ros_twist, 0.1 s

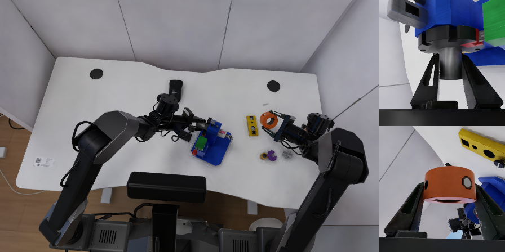R 439 -312 90, 60 66 -45, -75 29 -59, 60. L 395 -59 93, 22 -85 -49, -65 24 -72, 26. Camera 40 -35 947, 37 2 -93, 9 -100 1

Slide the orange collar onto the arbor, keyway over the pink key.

right_twist: {linear: {x: -0.041, y: 0.036, z: 0.024}, angular: {x: -0.09, y: -0.52, z: 0.52}}
right_gripper: {position: 0.048}
left_twist: {linear: {x: 0.000, y: 0.000, z: 0.000}, angular: {x: 0.00, y: 0.00, z: 0.00}}
left_gripper: {position: 0.014}
